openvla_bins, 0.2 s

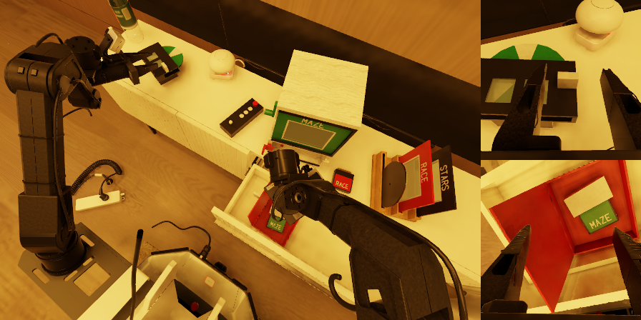R 116 111 607, 13 18 97, 56 80 -22, 68. L -275 -306 688, 77 -44 46, 60 74 -30, 44. Camera 919, 0 -38 -92

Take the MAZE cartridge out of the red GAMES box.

132 133 131 132 127 100 171 128 128 128 128 128 128 111
